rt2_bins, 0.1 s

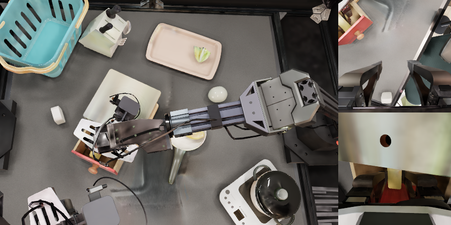R -42 144 46, 10 28 -96, -40 -87 -29, 23. L -222 161 190, 8 -17 -98, -92 -40 0, 42. Camera -183 40 781, 30 -10 -95, -4 -99 10

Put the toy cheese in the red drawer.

0 128 128 128 128 128 128 180 128 128 128 128 128 128 48
